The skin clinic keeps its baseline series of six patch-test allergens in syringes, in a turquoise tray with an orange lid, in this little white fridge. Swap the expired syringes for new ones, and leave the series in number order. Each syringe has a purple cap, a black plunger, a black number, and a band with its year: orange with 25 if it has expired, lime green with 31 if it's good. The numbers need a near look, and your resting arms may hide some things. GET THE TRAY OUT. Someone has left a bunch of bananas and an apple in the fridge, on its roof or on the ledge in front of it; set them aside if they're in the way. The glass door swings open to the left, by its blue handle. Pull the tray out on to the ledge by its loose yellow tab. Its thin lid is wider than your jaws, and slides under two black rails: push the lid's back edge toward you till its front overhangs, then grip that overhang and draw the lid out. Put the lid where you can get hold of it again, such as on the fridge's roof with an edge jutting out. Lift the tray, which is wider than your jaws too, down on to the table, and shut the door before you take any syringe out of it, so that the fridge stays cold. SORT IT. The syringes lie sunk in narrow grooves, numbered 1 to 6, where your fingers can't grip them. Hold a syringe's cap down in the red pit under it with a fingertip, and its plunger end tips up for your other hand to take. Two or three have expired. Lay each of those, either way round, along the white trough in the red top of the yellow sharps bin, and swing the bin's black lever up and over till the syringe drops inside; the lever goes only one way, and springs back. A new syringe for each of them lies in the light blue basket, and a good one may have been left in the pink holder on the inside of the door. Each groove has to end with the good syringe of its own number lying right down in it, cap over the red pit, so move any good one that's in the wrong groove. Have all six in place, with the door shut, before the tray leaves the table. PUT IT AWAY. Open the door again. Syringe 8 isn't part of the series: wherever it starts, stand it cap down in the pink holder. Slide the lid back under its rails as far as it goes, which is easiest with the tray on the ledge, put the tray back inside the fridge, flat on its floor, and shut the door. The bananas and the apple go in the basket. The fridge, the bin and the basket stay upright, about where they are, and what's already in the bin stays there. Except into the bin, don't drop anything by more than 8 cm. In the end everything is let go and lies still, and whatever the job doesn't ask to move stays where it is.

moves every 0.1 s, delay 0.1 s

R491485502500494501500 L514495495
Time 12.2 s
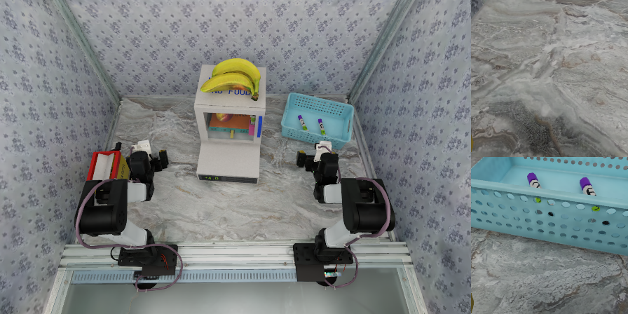C560 R581725389504542591600498497093 L413726385478545586597504523093

R483471505500487502500 L529490489499500499500
R472446510503479504491 L547481482499501499493
R464424518507473505491 L553474478499499499493
R460417518507470505490 L554473476499497499492
R458422513505468505494 L552475476497495500500
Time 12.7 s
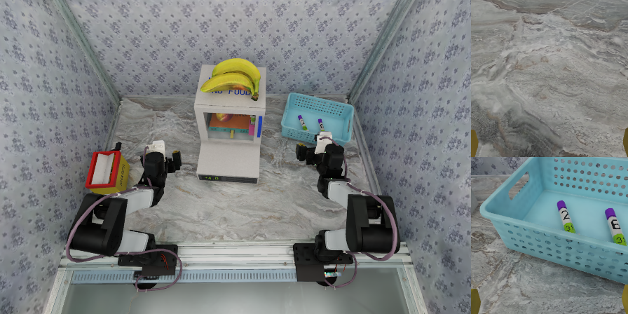C560 R573706394484535592599502517082 L436719380488545589599502512085

R457428509503467505491 L551471479498494500493
R458428506503467505494 L549467481500494500495
R456426506504467505492 L548466481501494500493
R455426507505467505495 L547466481501494501495
R453433510504467504492 L550466485501495501494
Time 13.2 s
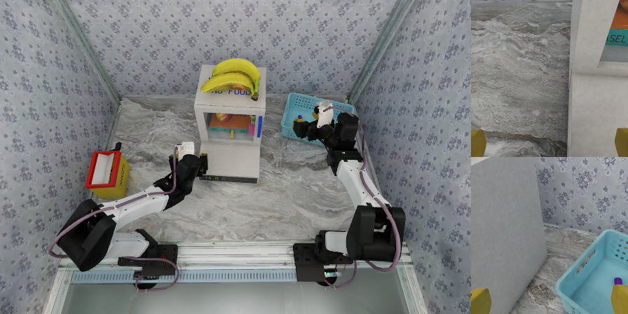C560 R559674401450525583586505551069 L465706373497545589600500504075

R451440511503468504494 L552470488500496503500
R446444513504468504491 L552473493500497504493
R440446513506468504494 L553472495500498504495
R438454513506469503493 L554470501501498503493
R440461514506472502500 L555469505502499503495
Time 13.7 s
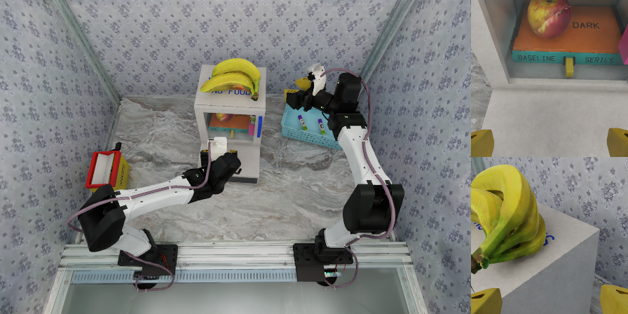C560 R538649411421514560561504579056 L497692372504544590600498497065

R447470512505476502495 L551472508502499503494
R454475509504479502500 L546476510502499504500
R465482505503484501500 L537480509501499504500
R472484504503487501500 L531482508501498504500
R482490500502491500500 L522486506501498503500
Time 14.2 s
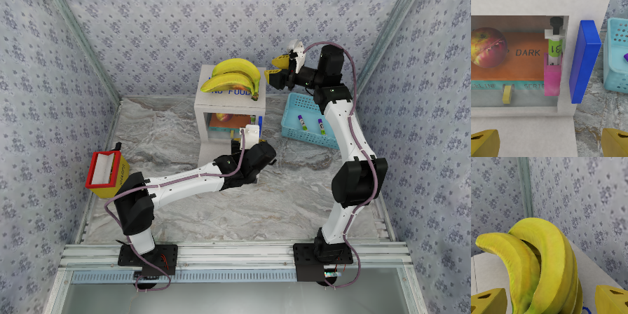C560 R525640417411509545545501589052 L517683376508543590600497493060

R488494497501493500500 L517489505502498503500
R492499496500495499500 L506495502501497504500
R493499496501495499500 L500498501501497504500
R493498497501495500500 L497499500501497504500
R493498497501496500500 L496499500501497503500
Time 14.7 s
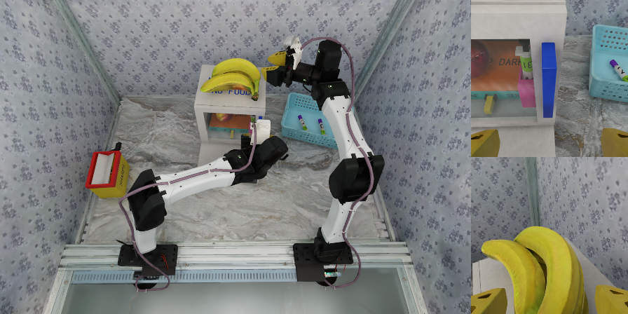C560 R523639417410509542543500591052 L522681377509543590600497492060

R494499498501497500500 L496499500501497503500
R495500498 L496499500501497503500
R498499499 L497499501501497502500
R499500500 L498499501501497501500
hold
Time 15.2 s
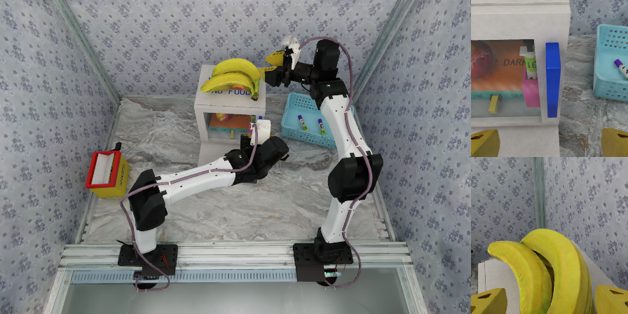C560 R521639416409509540540500592052 L521681377506542590600499494060

hold
hold
hold
hold
hold
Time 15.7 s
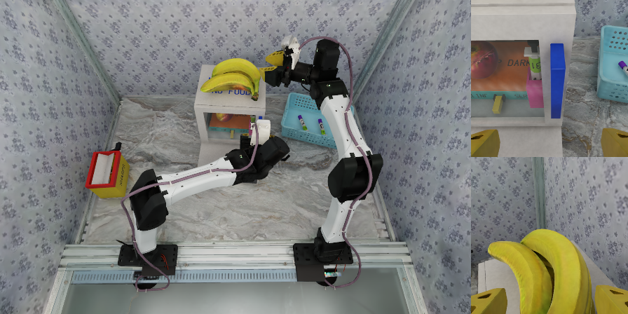C560 R521639416409509540540500592052 L521681377505542591600499495060

R495503508 L505504510500501500500
R489506515 L508508520
R484509521 L509512529
R482511523 L509513535
R484510522500503500500 L507510537
R487507520501504500500 L508507535502503497500
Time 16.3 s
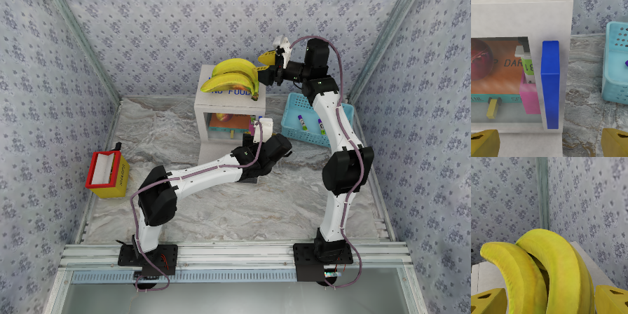C560 R514644422407510536536501593052 L522687385501543590600502498060

R489507517502505500500 L508504529502503497500
R491507515503505501500 L508503525501504496500
R492507513502504501500 L508500518501504496500
R493509512502504501500 L507497513501504496500
R497509510500504501500 L507495509501504497500
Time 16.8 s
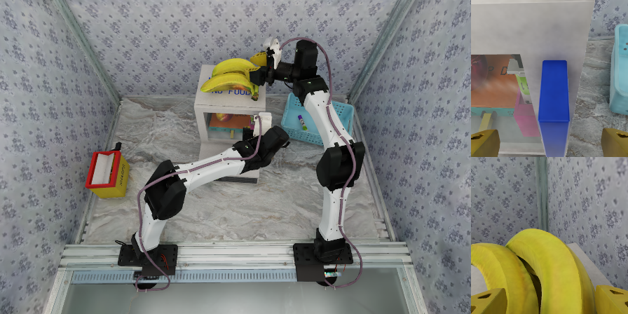C560 R509647424407509536536499593052 L522690392501542591600502498060

R500507509500504500500 L506495507501504497500
R502506508499504500500 L506496507501504497500
R503507508499504500500 L505497507501504497500
R502507508499504500500 L504498506500503498500
R502507508499504500500 L502500504
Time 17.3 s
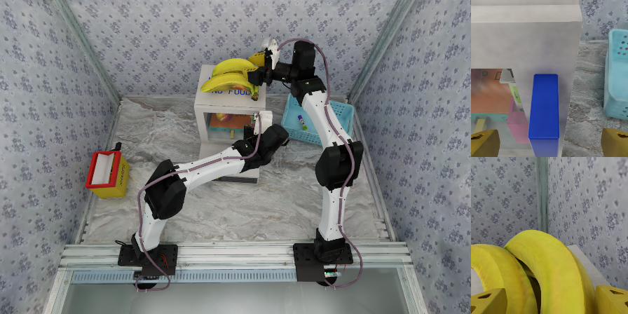C560 R508647425407509536536498593052 L524689394504541591600499496060

R502507507499504500500
R502507506498503500500
R501505503
hold
hold
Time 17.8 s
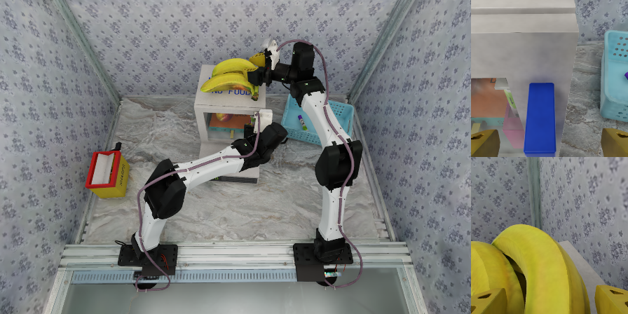C560 R509649427409510540540499592052 L524689394505542591600499494060

hold
hold
R500498499
hold
R500498499
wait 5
R500499499500500501460 L499500499500499500460
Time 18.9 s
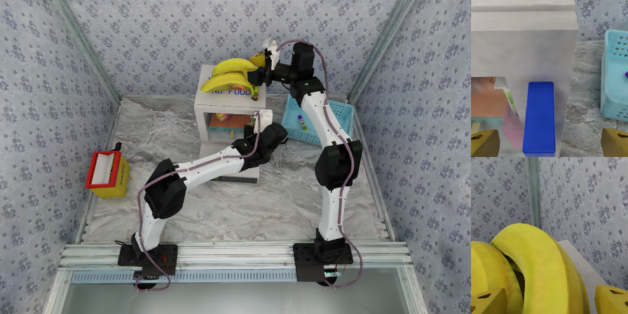C560 R509649427409510540540500592052 L524689394505542591600499494060

R500499499501500500460 L499500499500499500460
R500500499500500500466 L499500499500500500460
R500500499500500500470 L499500500500500500479
R500500499500500500470 L502500499500501499490
R500500499500500500470 L503500499500501499489
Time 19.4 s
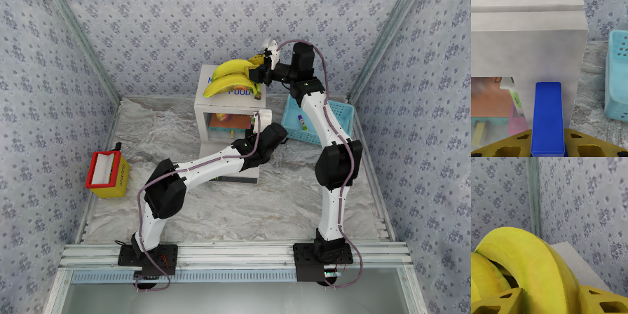C560 R509649427409509540540499592030 L523689394504542591600500496012

L503500499500501499489
L503500499
R500492499 L503500499
R500483498499499500490 L503500499
R500476498 L503500499
R500470499 L503500499
R500477499 L503500499
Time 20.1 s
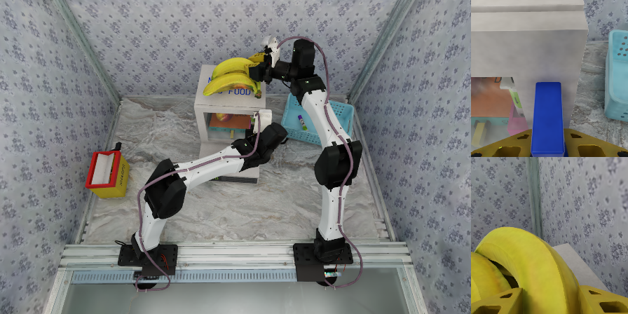C560 R509644427409509540540500592030 L523689394504542591600500496012

R500488499 L503500499
R500497500 L503500499
R500497501 L502500499
R500495501 L503500499
R500494501 L503500499
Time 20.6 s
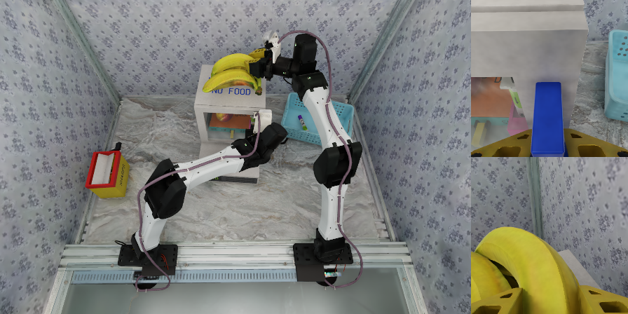C560 R509643427409510540540501592030 L523689394504542591600500496012

R500493500 L503500499
R500492499 L502500499
R500493498 L502500499
R500496499 L503500499
L503500499
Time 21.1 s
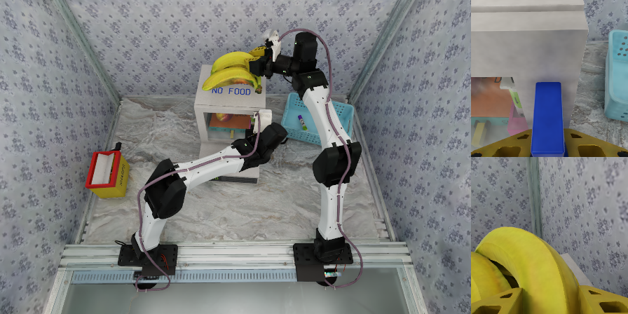C560 R509641427409509540540500592030 L523689394504542591600500496012

L503500499
L503500499
R515497491501500499490 L500499486501509499490
R531494482500501499490 L498498473501516499490
R547491470499502498490 L495498458501524500490
R564478461501504497490 L493498451500528500490
R569464452505504497490 L489499450500530501490
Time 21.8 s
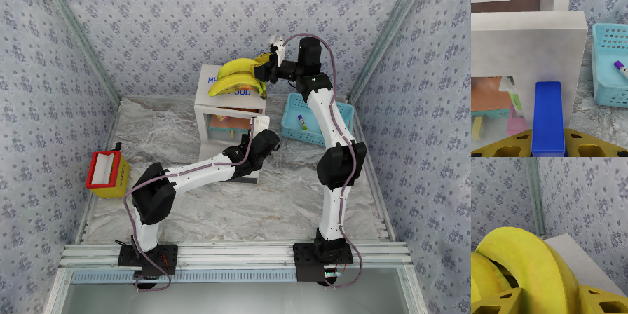C560 R519647425410515542543507590030 L522689384520540589598500478012

R566460447506502497490 L486500449500530501490
R561469446504501496490 L482501450499530502490
R558481449501500496490 L479502451499531502490
R555496454498501496490 L475502452499531502490
R551503457498501496490 L472502452500532502490
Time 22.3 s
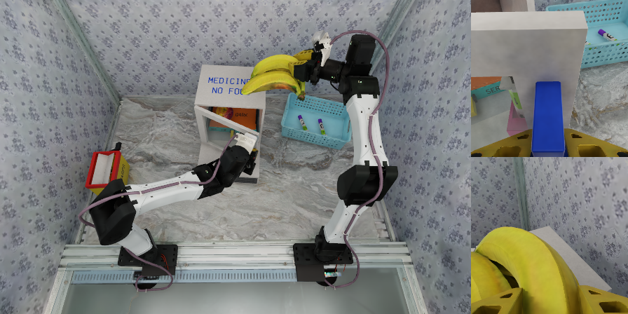C560 R547633411415515550550499586030 L514689366548540578585500447012

R544510458499501496490 L468502454500531502490
R538513458500501497490 L465503456500531502490
R531521459499501497490 L462503460500530502490
R526526461499501498490 L459503463499530502490
R519535465500501498490 L459502469499527502490
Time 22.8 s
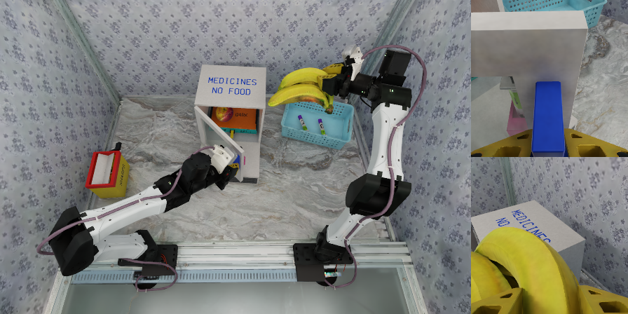C560 R566639402420521556557499582030 L500689352571541557562500422012

R515542468500501498490 L460502474500524501490
R510548472502502497490 L466501480501519501490
R508549477507502496490 L472501485501514500490
R505553480508503495490 L483501491501509500490
R505555483509504494490 L490500494501505499490
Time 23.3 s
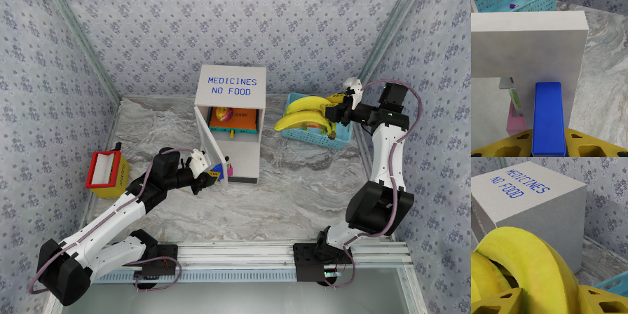C560 R571664394423526558561506579030 L488689345582542538542500409012

R506556485509504493490 L494500496
R508557486509505493490 L495500498
R509558486508506492490 L496500498
R509558486508506492490 L496500498
R508554487508505493490 L496500498
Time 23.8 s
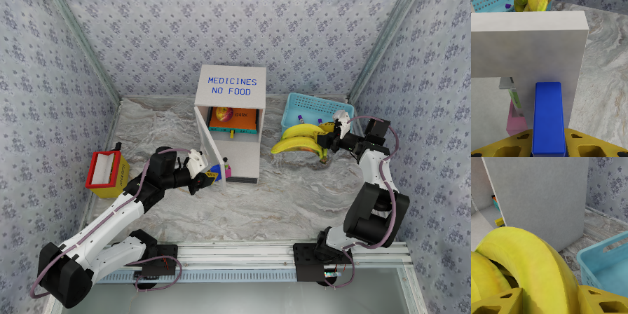C560 R573695387427529562566505575030 L487689345583542538541500409012

R507550489508505493490 L496500498
R506542493507504494490 L496500498
R505540496506503495490 L496500498
R505537497504502497490 L496500498
R504535496503501498490 L496500498
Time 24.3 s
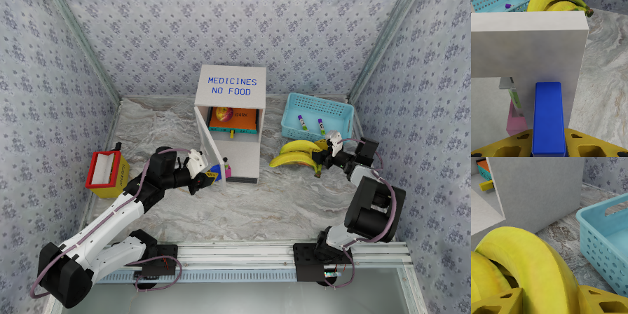C560 R573710385430529565568501573030 L487689345583542538541500409012

R503530495 L496500498
R502525494502501498490 L496500498
R501518493 L496500498
R501515493 L496500498
R501515492501501499490 L496500498
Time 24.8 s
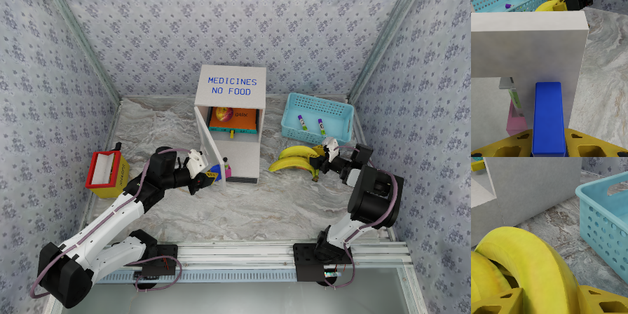C560 R574718386430529565568500573030 L487689345583542538541500409012

R500517491 L496500498
R500516490 L496500498
R500515490497501500490 L496500498
R500515489496502500490 L496500498
R500515489496502500490 L496500498
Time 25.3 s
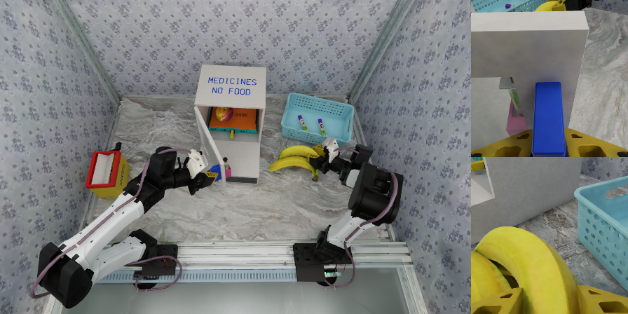C560 R574718386429527565567497574030 L487689345583542538541500409012

R500515489496502500490 L496500498
R500515489496502500490 L496500498
R500515490495502500490 L496500498
R499514491495502500490 L496500498
R498512493495501500490 L496500498
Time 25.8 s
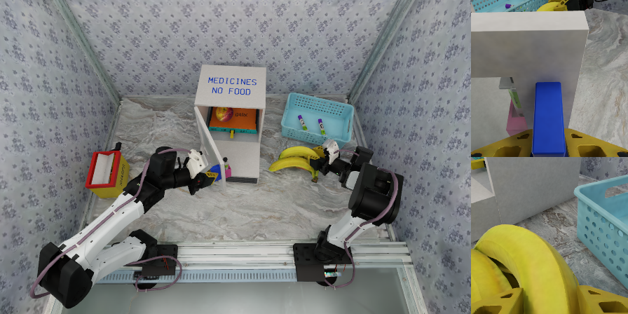C560 R575719385430527567568497573030 L487689345583542538541500409012

R498510495495501500490 L496500498
R497507497496500500490 L496500498
R497507497496500500490 L496500498
R497507497499500503490 L496500498
R497506497502500507490 L496500498
R497507497504500509490 L496500498
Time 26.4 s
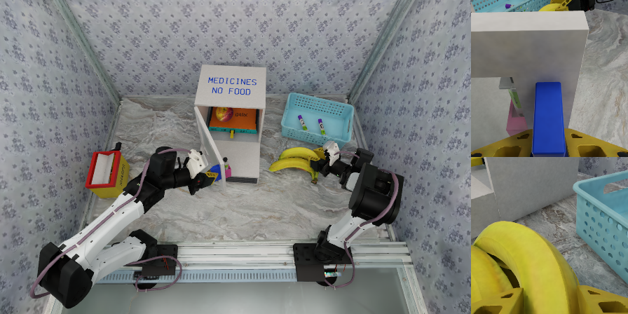C560 R576720384431525568569497572029 L487689345583542538541500409012

R495505498505499510490 L496500498
R494502499503499507524 L496500498
R494500499501498505524 L496500498
R494500500499498503520 L496500498
R495492504502498502500 L496500498
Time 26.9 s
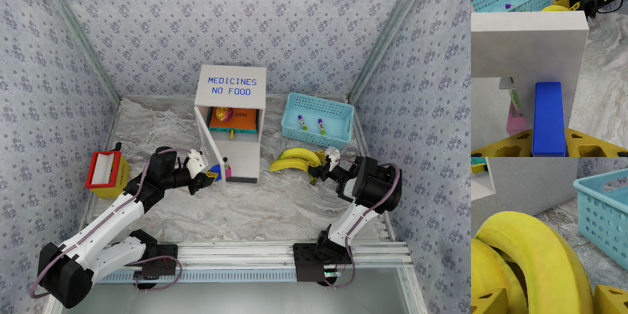C560 R576724382430518569570501571051 L487689345583542538541500409012

R496490505503498501500 L496500498
R496490505503498501500 L496500498
R499480501502498501500 L496500498
R503470497501498501500 L496501498
R505459493499499502500 L496500498
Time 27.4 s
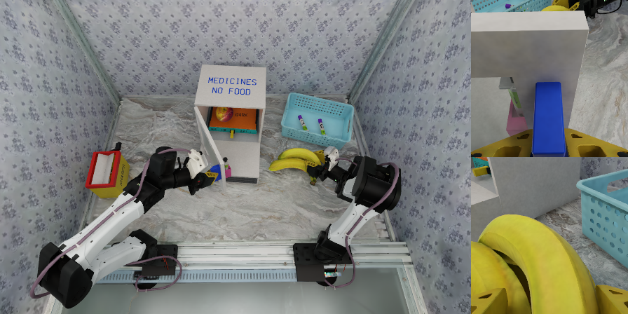C560 R574721382429518568570503572051 L487689345583542538541500409012

R507451491498498503500 L496500498
R503454490493498506500 L496500498
R497461488487497509500 L496500498
R483470486477496517500 L496500498
R474475486468496523500 L496500498
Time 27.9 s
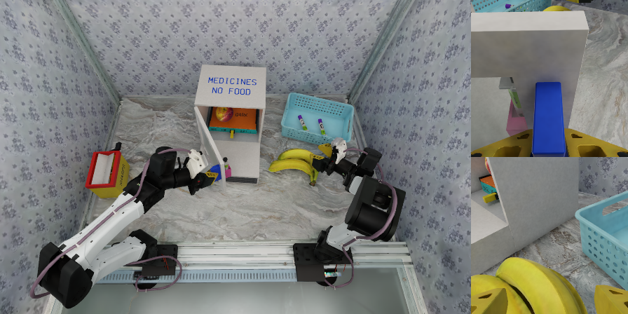C560 R575707381429521568570512570051 L487689345583542538541500409012

R465478485462496527500 L496500498
R461478485459496528500 L496500498
R462478486457497527495 L496500498
R464477487457499525495 L496500498
R464477487456500522495 L496501498
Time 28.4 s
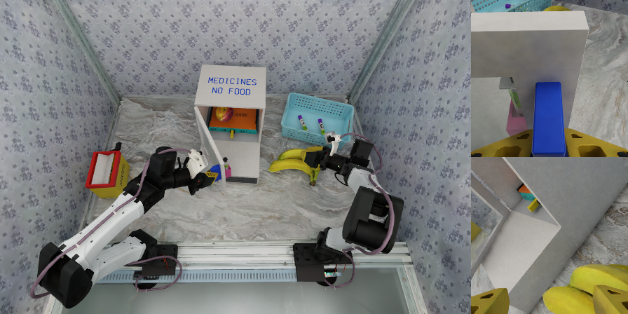C560 R561703376418527551555563555047 L487689345583542538541500409012

R464477486456501520500 L496500498
R465475488456501518500 L496500498
R465474488456502516500 L496501498
R465475489455502513500 L496500498
R465478488454503512500 L496500498
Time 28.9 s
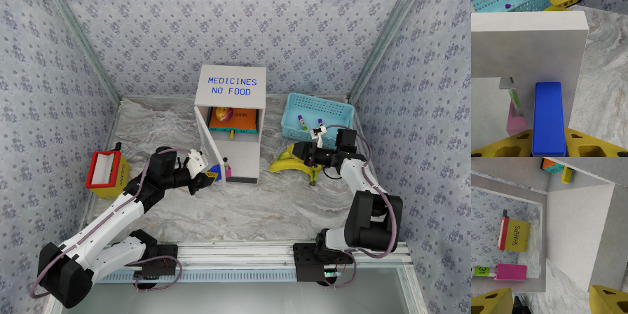C560 R544696371411534531538592508045 L487689345583542538541500409012

R466482488453504510494 L496500498
R466488488451504508494 L496500498
R465492489450504506495 L496500498
R464493490450504504500 L496500498
R464494489450505501500 L496500498
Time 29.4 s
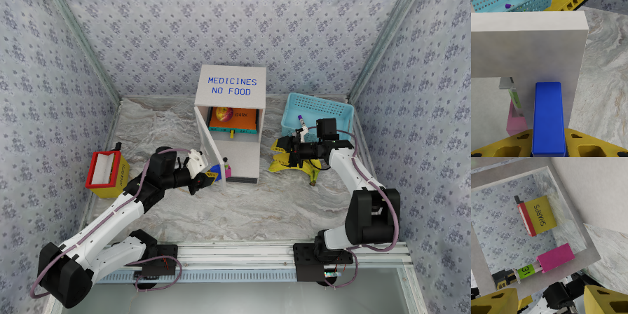C560 R530694367409539512532586461038 L487689345583542538541500409012

R464494488451505499500 L496500498
R465494488451506496500 L496500498
R465494487451506494500 L496500498
R465494487452506491494 L496500498
R465495486453505490494 L496500498
